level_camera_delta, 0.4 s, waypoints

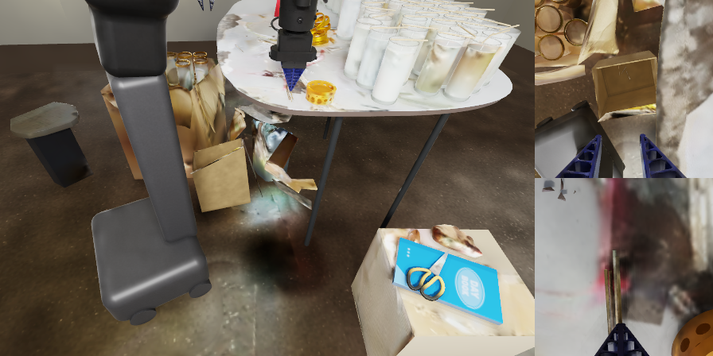R 85 369 765, 0 100 9, 100 0 8, 1. L -233 310 1321, -1 99 14, 100 0 7, 30. Camera 387, 3 69 72, 100 -5 0

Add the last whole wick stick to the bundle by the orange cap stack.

R501498501500500500515 L500500500500500500499
